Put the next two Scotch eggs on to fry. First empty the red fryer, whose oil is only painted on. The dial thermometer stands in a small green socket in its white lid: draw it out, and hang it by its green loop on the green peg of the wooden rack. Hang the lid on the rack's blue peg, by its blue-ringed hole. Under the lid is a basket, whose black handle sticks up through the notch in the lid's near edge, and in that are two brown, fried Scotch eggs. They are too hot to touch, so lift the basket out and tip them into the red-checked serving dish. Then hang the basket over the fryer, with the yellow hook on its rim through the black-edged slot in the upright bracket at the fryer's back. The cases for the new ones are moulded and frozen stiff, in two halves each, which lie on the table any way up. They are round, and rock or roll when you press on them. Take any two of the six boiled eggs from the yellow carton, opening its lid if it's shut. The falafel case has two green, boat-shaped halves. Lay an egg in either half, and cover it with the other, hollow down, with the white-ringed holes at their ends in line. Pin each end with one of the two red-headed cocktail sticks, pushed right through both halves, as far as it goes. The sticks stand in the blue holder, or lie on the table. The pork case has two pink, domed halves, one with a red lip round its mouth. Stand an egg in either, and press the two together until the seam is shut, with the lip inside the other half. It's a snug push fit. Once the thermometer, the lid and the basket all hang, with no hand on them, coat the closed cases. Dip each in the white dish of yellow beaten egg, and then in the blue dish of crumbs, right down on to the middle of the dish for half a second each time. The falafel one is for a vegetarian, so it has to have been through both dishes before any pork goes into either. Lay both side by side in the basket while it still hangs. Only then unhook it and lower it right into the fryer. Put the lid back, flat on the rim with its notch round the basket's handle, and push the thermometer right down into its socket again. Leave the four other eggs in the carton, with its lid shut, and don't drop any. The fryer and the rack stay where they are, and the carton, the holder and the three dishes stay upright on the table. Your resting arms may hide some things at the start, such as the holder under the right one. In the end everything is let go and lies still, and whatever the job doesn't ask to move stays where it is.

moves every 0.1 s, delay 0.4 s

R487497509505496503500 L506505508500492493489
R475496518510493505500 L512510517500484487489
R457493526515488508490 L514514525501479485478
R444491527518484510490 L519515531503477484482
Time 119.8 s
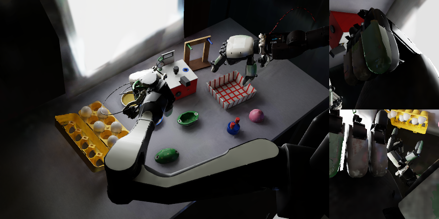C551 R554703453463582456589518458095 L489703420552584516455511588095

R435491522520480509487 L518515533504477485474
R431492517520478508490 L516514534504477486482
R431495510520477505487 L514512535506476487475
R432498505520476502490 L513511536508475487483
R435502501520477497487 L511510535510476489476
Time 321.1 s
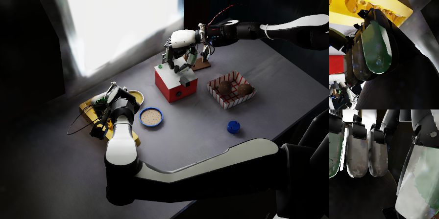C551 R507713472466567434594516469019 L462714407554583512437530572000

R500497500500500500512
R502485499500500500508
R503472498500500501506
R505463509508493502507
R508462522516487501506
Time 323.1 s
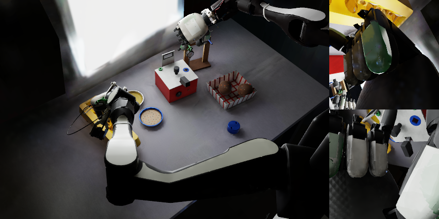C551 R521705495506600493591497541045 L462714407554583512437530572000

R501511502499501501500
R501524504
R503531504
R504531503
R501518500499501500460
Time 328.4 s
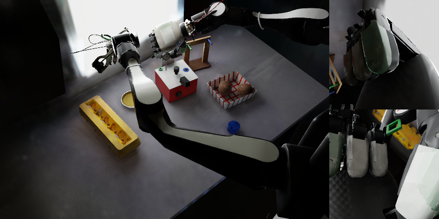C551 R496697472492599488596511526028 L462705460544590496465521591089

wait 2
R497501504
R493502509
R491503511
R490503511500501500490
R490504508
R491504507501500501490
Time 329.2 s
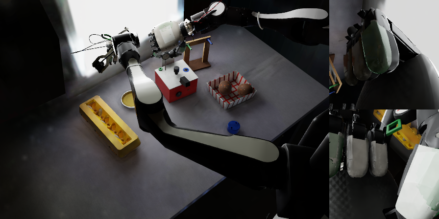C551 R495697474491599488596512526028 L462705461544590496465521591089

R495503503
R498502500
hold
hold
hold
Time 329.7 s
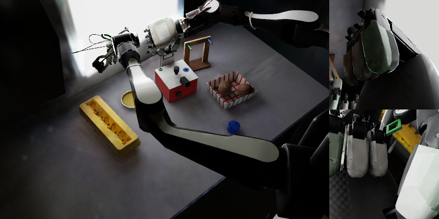C551 R491698479489599490596513525028 L462705461544590496465521591089

hold
R501503498499500499490
R500506497
R500507497
R500508498
R501508500500501499490
R501507501
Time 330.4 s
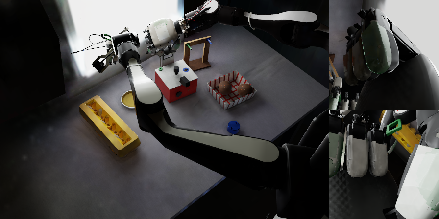C551 R491699479490599489596512525028 L462705461544590496465521591089

R500508500
R500509500
R500508500
R500508500
R500508499
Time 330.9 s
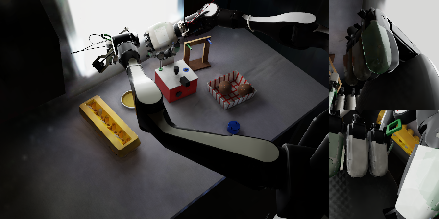C551 R491702478491599489596512524028 L462705461544590496465521591089

R500507499
R501508500
R501508500
R501508500
R500508500
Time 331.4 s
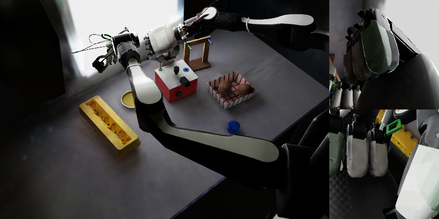C551 R491706478491599489596511524028 L462705461544590496465521591089

R500508500
R500508500
R500508499
R500508500
R500507500
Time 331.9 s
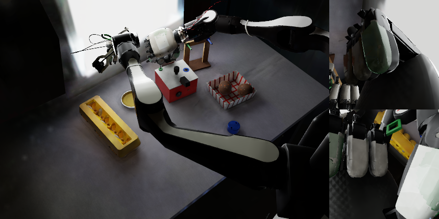C551 R491709478491599489596512524028 L462705461544590496465521591089

R501508500
R501508500
R501508499
R500505499
R500503499
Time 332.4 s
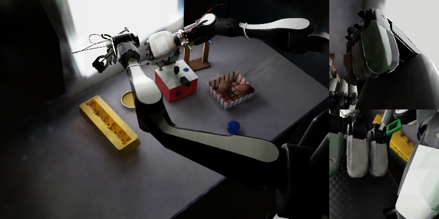C551 R491712478491599489596512524028 L462705461544590496465521591089

R500503499
R500503499
R501503499
R501503499
R501503499
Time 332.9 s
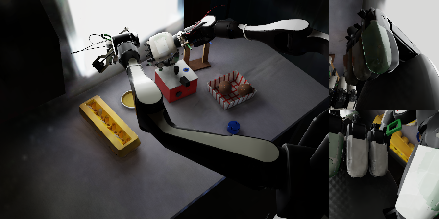C551 R491713478490599488596512523028 L462705461544590496465521591089

R501503499
R501503499
R501503499
R501502499
R501502499
R501502499
R501502500
R501502501
R502502501
R501502499
R501502499
R501502500
R501502501
R501502501
R501502499
R501502499
R501502499
R501502500
R501502500500500499523
R502502501500500499523
R501502500500499500518
R500500500499500500510
R500499501500500500507
R499498501500500501506
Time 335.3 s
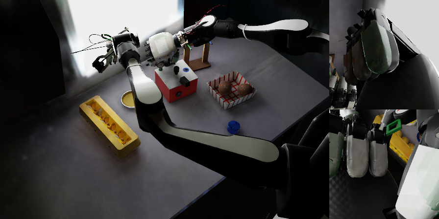C551 R491714478491599489596511524033 L462705461544590496465521591089

R499498500500500501505
R500498501500500500505
R501484500500500500505
R501470500500500501505
R501454498500500502509
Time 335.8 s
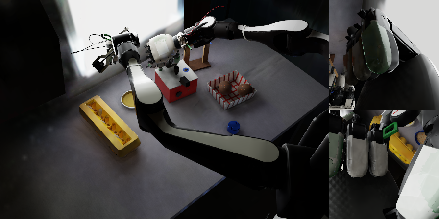C551 R491715478491599489596511525039 L462705461544590496465521591089

R502445497500500502509
R504441497500500502514
R506442495500500503512
R506452496501501503513
R505463498501501503510
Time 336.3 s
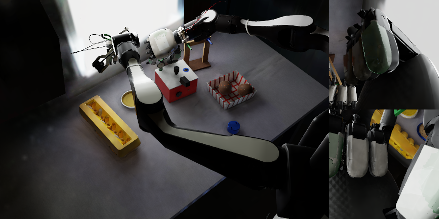C551 R493703476494599488596509525042 L462705461544590496465521591089

R503479500501500502508
R502490502501500502506
R502496502500501501506
R502497501499501501505
R501497502500500501505
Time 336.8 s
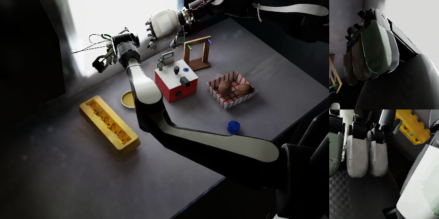C551 R494685473491599489596511525052 L462705461544590496465521591089

R501497502500501500505
R501497502
R500497502
R500497501
R500497501
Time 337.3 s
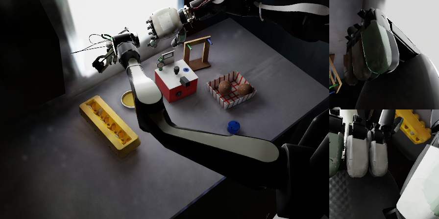C551 R495685473491599489596511525053 L462705461544590496465521591089

R500497501
R500497501
R500497502
R500496502
R500496501
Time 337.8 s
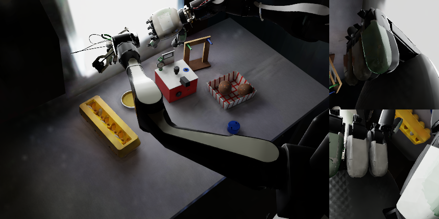C551 R495685473492599489596511525054 L462705461544590496465521591089

R500497501
R501497501
R500497501
R500497502
R500496501
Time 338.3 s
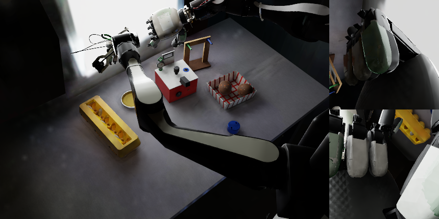C551 R495685473492599489596511525054 L462705461544590496465521591089

R500496501
R500497501
R500497501
R500497502
R500496502
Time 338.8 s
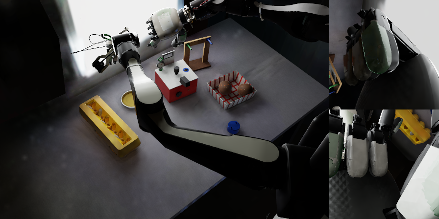C551 R495685473492599489596511525054 L462705461544590496465521591089

R500497501
R500497501
R500497501
R500496501
R500496501
R500497502
R500497502
R500497501
R500497501
R501497501
done
